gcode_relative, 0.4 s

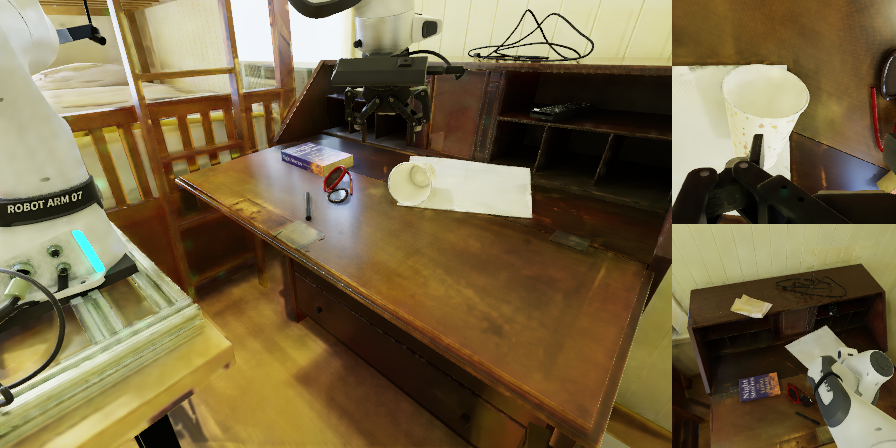R 483 -267 128, 25 9 -97, -41 91 -2, 87. Camera -37 -623 299, 63 61 -49, 68 -73 -3

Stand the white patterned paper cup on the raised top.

G91 G1 X21.4 Y-9.7 Z-7.1 A0.1 B-0.3 C-3.8 S87.6
